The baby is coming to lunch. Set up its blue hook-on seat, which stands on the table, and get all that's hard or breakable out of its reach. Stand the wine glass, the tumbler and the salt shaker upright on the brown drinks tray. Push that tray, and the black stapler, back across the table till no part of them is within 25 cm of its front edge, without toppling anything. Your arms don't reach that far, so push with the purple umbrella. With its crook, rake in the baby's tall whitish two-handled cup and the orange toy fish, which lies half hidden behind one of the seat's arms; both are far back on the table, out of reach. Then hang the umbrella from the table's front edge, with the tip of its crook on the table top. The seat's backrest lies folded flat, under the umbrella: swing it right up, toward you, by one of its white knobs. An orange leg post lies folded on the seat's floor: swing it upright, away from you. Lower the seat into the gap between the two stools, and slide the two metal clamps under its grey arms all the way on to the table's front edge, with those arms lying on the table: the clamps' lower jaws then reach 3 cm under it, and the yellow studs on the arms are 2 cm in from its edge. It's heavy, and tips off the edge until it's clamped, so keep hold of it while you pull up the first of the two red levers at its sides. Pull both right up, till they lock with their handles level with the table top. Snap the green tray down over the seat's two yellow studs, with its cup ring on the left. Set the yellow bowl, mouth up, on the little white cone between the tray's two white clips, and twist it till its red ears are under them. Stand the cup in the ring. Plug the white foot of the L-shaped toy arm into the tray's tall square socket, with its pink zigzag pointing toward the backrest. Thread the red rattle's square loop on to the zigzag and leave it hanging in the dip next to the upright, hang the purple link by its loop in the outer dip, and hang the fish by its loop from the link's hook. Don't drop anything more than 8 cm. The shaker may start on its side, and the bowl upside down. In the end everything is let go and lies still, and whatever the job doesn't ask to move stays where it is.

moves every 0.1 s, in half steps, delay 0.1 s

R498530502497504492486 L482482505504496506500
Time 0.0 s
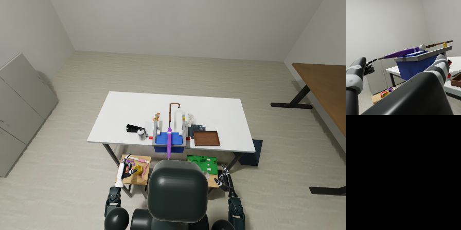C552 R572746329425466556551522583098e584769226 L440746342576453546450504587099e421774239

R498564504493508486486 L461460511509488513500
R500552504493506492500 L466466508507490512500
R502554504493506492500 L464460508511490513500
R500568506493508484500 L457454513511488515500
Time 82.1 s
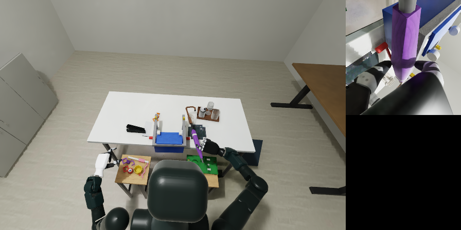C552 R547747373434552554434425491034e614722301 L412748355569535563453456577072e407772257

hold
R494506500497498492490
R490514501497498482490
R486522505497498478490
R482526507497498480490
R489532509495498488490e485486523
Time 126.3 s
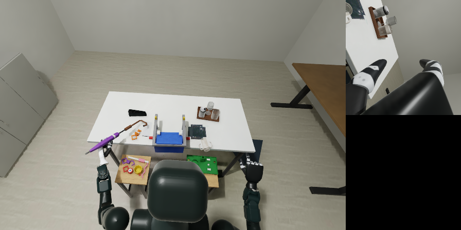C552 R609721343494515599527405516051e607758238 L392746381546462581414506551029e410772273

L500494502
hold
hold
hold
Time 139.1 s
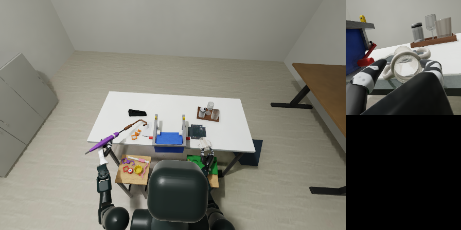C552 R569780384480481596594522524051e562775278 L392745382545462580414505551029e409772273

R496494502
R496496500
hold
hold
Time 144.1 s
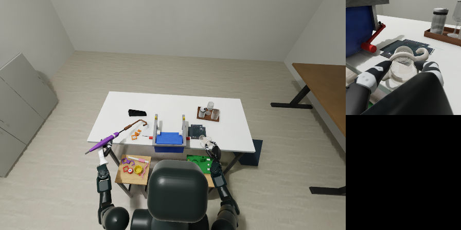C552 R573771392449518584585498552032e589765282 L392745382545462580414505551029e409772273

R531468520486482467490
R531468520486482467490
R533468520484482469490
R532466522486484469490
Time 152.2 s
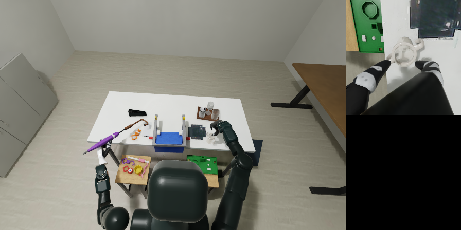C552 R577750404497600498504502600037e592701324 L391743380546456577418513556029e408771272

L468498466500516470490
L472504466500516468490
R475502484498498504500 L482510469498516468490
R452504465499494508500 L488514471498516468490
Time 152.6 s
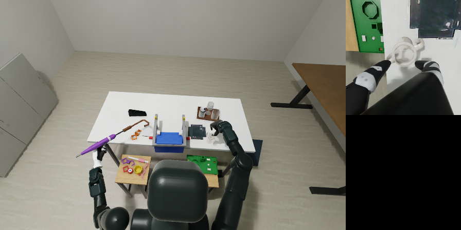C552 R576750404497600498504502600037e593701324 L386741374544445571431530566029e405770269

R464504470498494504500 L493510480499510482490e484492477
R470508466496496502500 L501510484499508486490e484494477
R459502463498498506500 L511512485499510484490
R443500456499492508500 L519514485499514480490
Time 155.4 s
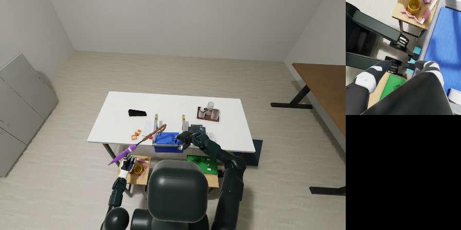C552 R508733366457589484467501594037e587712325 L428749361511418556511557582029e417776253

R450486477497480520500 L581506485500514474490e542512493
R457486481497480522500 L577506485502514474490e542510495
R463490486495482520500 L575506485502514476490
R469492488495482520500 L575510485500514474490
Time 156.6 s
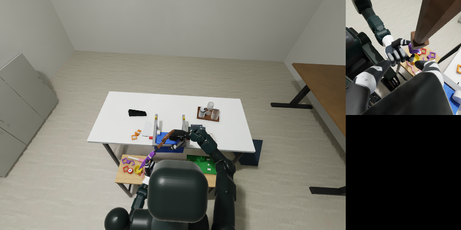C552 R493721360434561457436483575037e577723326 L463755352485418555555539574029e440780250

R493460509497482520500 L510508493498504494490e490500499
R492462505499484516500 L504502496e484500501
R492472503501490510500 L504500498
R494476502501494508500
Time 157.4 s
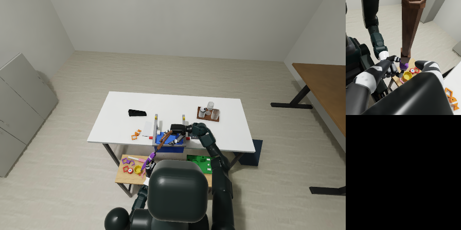C552 R492710362431547445429473565037e570719329 L464757351483419556558538572029e440780249

R498484500502496504500
R496484500500496504500
R498490498
R498496498
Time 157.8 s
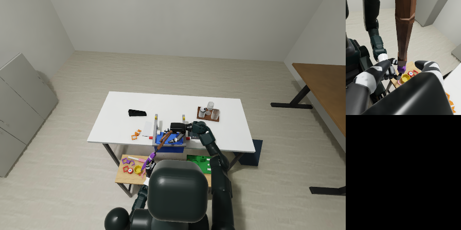C552 R492707363431545443429471564037e568718330 L464757351483419556558538572029e440780249

hold
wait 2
R491512489
R483522481
R485520485
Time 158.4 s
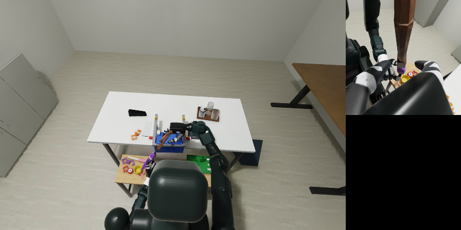C552 R491707362431546443428470563037e568718330 L464757351483419556558538572029e440780249

R487522489
R487518489496502500500
R487518487
R489516493
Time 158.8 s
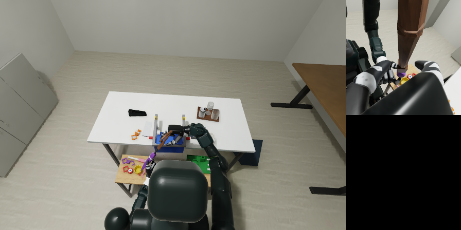C552 R489709359431544443428470563037e567721329 L464757351483419556558538572029e440780249

R492514495
R489514493e490522495
R489516491e489524493
R487516487
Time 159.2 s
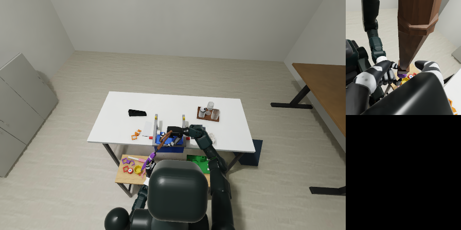C552 R487711357431545443428470563037e567724329 L464757351483419556558538572029e440780249

R491514493
R498508498498502500466
R498504502498502500466
R500506502498502498491
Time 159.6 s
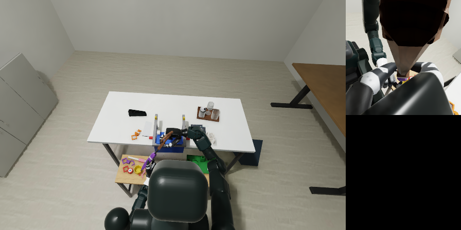C552 R486712356431544442428471563015e566726328 L465757351483419556559538572029e440780249

R500504502498502498491
R500504504500502500491
R500504502
hold
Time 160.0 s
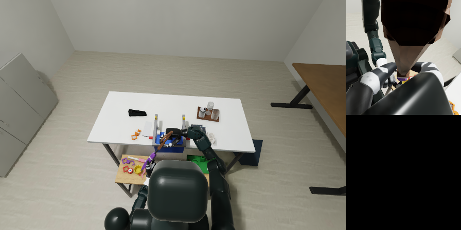C552 R486712356431544442428471563015e566726328 L465757351483419556559538572029e440780249

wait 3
L500500500500500500528
L500500500500500500528
L500500500500500502515
R500494498 L500504500498500502505
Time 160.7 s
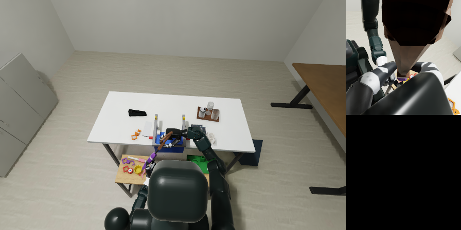C552 R486714356431545443428471564015e566727328 L464756351483419556559537572045e440780249

R500494500
R500494498
R500494498
R500496500 L511512487
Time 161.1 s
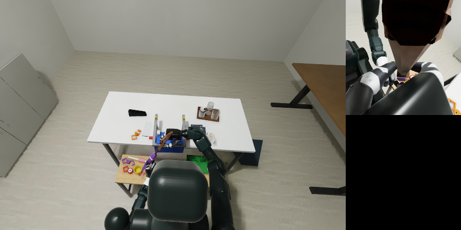C552 R486714356431545443428472564015e566727327 L464756351483419556559537572046e440780249

L520520475500498502500
L524522470
L524526474
L519520479
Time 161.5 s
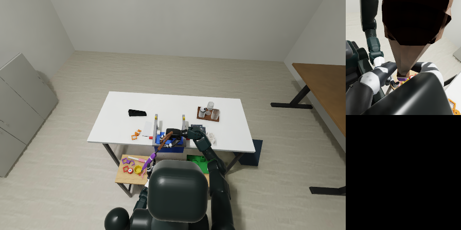C552 R486714356431544443428471564015e566727328 L467758347484418554557537573046e442779247

L515516481
L511512487
L509512489
L509512489
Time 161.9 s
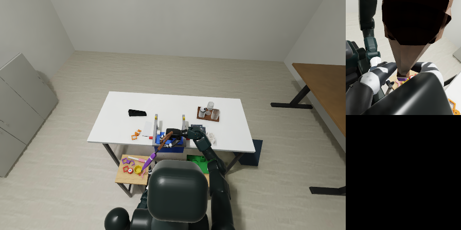C552 R486713356431544443428471564015e566727328 L469760344483418555557537573046e444779244

L511512487
L511512487
L511510489
L508508493
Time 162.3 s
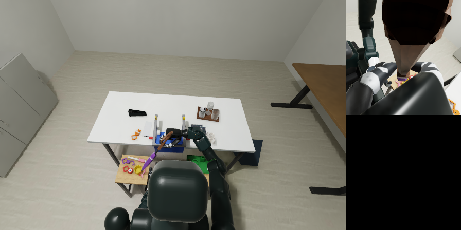C552 R486713356431544443428471564015e566727328 L471762342483418555557537573046e445779243

L504504496
L502502496
L502502498
L502502498
L504502498
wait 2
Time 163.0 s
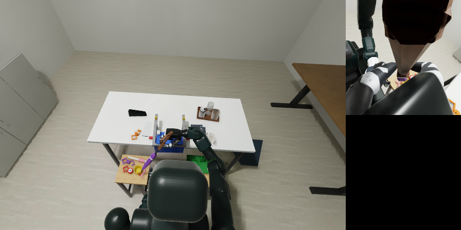C552 R486713356431544443428471564015e566727328 L471762342483418555557537573046e445779242

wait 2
L482490477501498508500
L467480454503496516500
L470486464501496512500
L462484470501492514500
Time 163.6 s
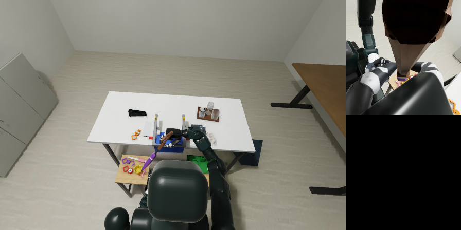C552 R486713356431544443428471564015e566727328 L469760337487417554555540574046e442777238

L452472467505488520500
L444464466507488522500
R528490496498506500490 L440466474506486526500
R556478494498510500490 L439458482510486529500
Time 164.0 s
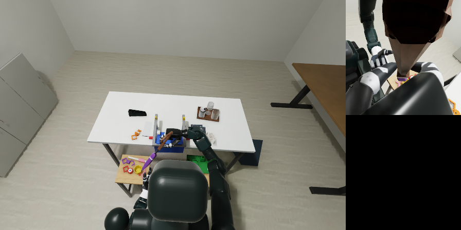C552 R486713355431544443429471564015e567727327 L462755331495414551545543578046e436775231

R554484498498510500490 L451464489509490521500
R562492500498514496490 L460468499509490517500
R570490495498516496490 L462466502509490519500
R578484491498516498490 L460458505511490521500
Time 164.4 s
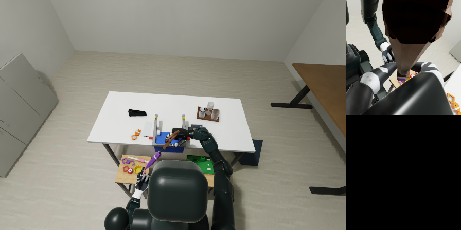C552 R495708354427543447433472569015e576727325 L453749329504411546532544584046e429773229

R558494500498512498490 L470470504509492513500
R558496498498512496490 L472470504509492513500
R566490494498514496490 L468464508511490517500
R575484489498516496490 L460456509515490521500
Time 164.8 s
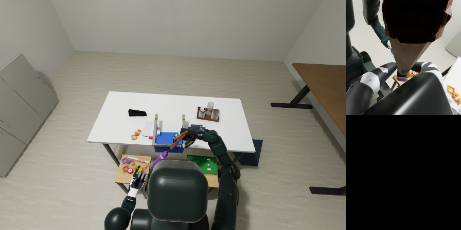C552 R506705353423542452439473574015e586727321 L447744330511410541522543587046e425772229

R556494496498514496490 L474470508511494513500
R556498494498514496490 L476470508509492513500e491502513
R566492492498514498490 L471462510511490517500e489502515
R578488491498516498490 L463454510515488519500
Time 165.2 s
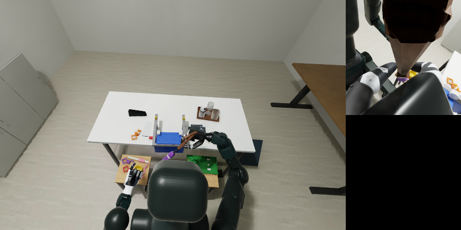C552 R517701350420542458445473579015e595726316 L442738331519409536512538591046e420772231

R556496498498514496490 L476468508511494511500
R556500494496514494490 L476468508511492511500
R563494490494518496490 L473462510511490517500
R577490489496522496490 L467454510515488519500
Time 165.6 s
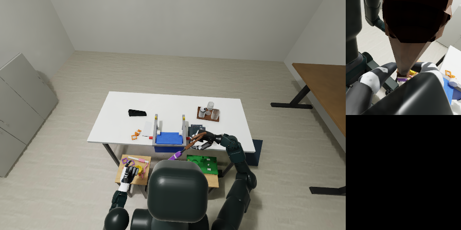C552 R528698349416541464452475584015e604725310 L437733332526409531504533594046e418771234

R556498496498516496490 L476464508511492513500
R556502496496516496490 L478466507511492513500
R566496492496518496490 L474460508513490517500
R577492489496522496490 L467452510515488519500
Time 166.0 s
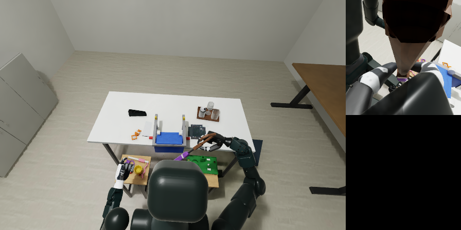C552 R539695347413541472460476589015e612723302 L432727334534410527495526596046e413771238

R556500496496516496490 L478466507511492511500e489500519
R554504494496516496490 L478466505509492511500e493502518
R566500492494520496490 L472460506511488515500
R580498491494524496490 L466450506515486519500
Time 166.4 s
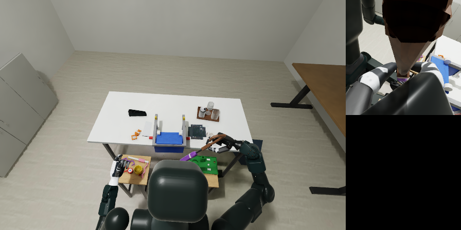C552 R550693345411541481470478593015e619721294 L427720335541412523486519597046e409770241

R556504496496518496490 L478464505511492511500
R554508496494518496490 L478468505509492511500
R566506494492520497490 L470464508509488515500
R580504493494526496490 L462456508511484517500
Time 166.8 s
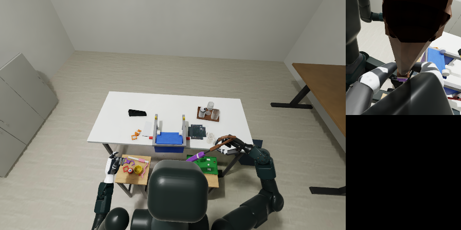C552 R561692343410542491481479596015e625718285 L423714336548415520478511597046e405769244

R558510496494518496490 L474466506509488511500e487496519
R558518496492520497490 L474470504509488511500e489496519
R568516492492522499490 L468464504511486515500
R580514491492528497490 L462458504511484517500
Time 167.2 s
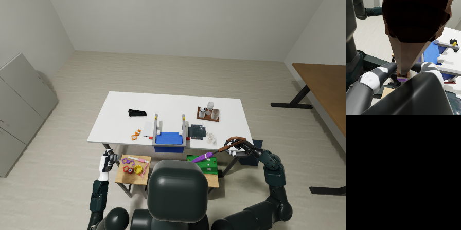C552 R573691342409542502493481598015e629716275 L417708337554418520469502595046e401767247

R580526495490528497490 L468464504509486513500
R580532497490528497490 L474472502507488510500
R582536499490528497490 L476476502505490510500
R554532498490518497490 L484482501504494506500
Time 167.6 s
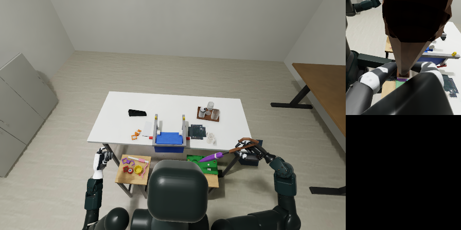C552 R587692340411542516510483598015e632715265 L412703338559422521462495592047e397765249

R550536499490518497490 L492490501e503504510
R562536500492524497490 L496494502e509508507
R570538499492528499490 L496496500
R570548501490528501490 L498496500
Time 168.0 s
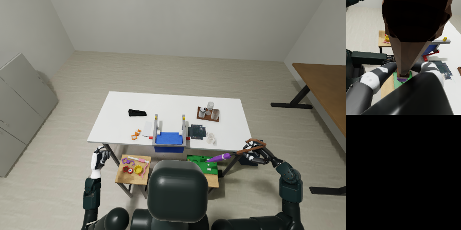C552 R598695340415544528523485596015e633716258 L410701337560423520460492591047e397764250

R568556504490528501490
R568558504490528501490
R544542501492518501490
R542542503492518501490
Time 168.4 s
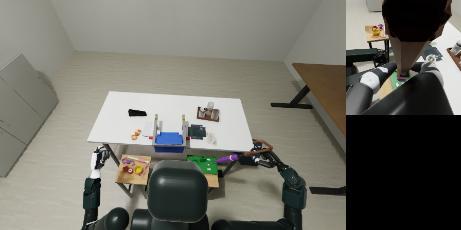C552 R611703341421546540540488591015e632719252 L410701337560423520460492591047e397764250

R553550507494522498490
R561556508494526498490
R540542503494516500490e497506480
R534546506494516502490e497506482
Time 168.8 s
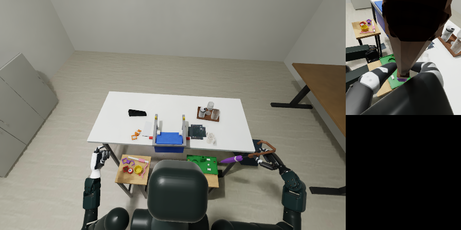C552 R620710342427547550552490585015e631722249 L410701337560423520460492591047e397764250

R541558509492518501490
R547566511492520499490
R533548508496514500490
R527548510496516500490
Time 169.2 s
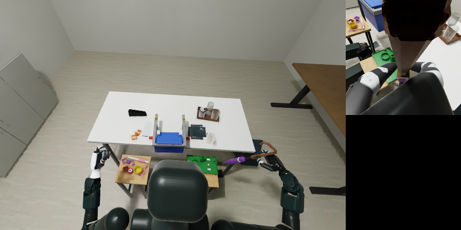C552 R627719344433549556561492579015e631724247 L410701337560423520460492591047e397764250

R533560518496522498490
R535566520496522498490
R528568522496520500490
R526570524496520502490
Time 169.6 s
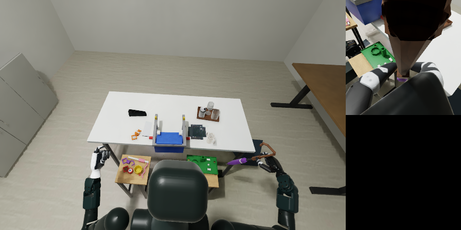C552 R634730348442551563571493570015e629729247 L410701337560423520460492591047e397764250

R524570525498520502490
R513544517498512500490
R507546520498510500490
R510556525498514498490
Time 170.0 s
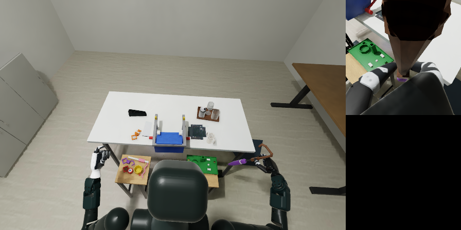C552 R638742351450552569579496561015e626736250 L410701337560423520460492591047e397764250

R512566529498518500490
R503546520498512502490
R495548522498510502490
R498558528498514500490
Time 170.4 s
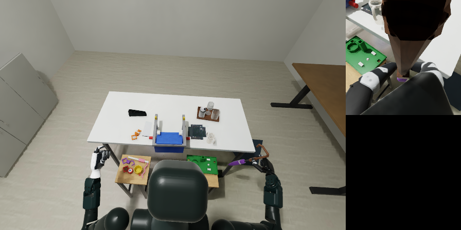C552 R640752356457554572585496553015e622741253 L410701337560423520460492591047e397764250

R498566534498516500490
R493546522498508502490
R486548525498508502490
R486558531498512498490
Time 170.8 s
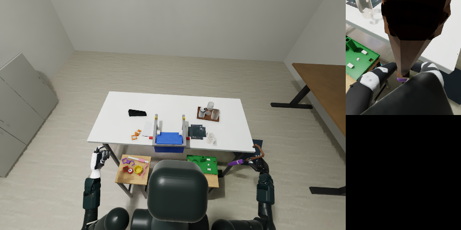C552 R640763360463555575589497546015e618747258 L410701337560423520460492591047e397764250

R486566535500512500490
R484544525500506502490
R476548528498506502490
R476554534498510498490
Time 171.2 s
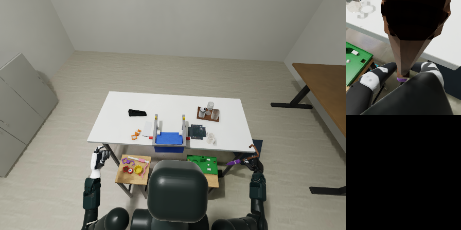C552 R639773365469556577592497539015e613753263 L410701337560423520460492591047e397764250

R474562538498512500490
R474542528500506502490
R468544528500506502490
R466554532498508498490
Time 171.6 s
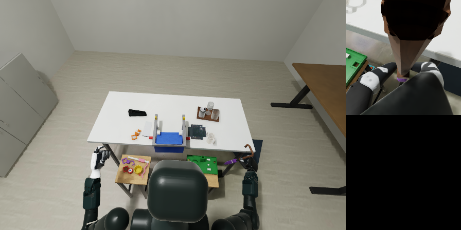C552 R636782370475556579595497532015e606757269 L410701337560423520460492591047e397764250

R462562539498510500490
R466540528e452524535
R460538529498504502490e450522535
R456540533500504502490
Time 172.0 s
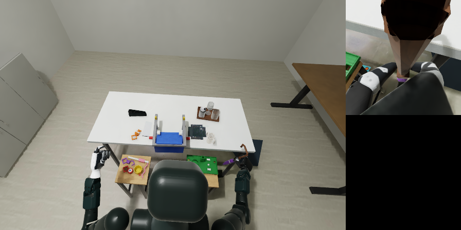C552 R633792374482558579597496525015e599762275 L410701337560423520460492591047e397764250

R460538533502504500490
R462530529502502500490
R469524522
R473518520500500500490
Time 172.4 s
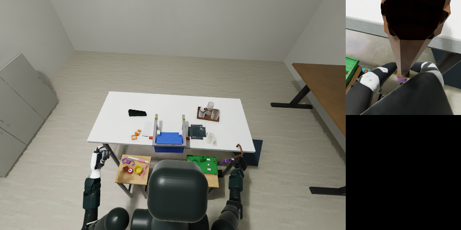C552 R628799378485558580598497521015e592764280 L410701337560423520460492591047e397764250

R481512517
R483508515
R485506513500500496490e477504516
R487506513e475504516
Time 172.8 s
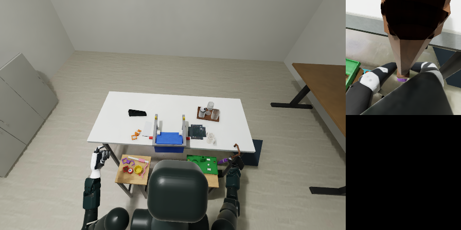C552 R626803380486559580598497519015e589764284 L410701337560423520460492591047e397764250

R479510515
R479508513502498500490
R485504509
R490498507
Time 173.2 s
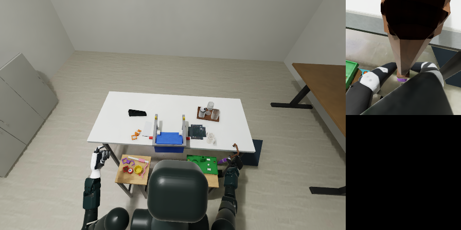C552 R624804382487559580598497518015e586765286 L410701337560423520460492591047e397764250

R496496504
R500494504
R500494504
R500494504
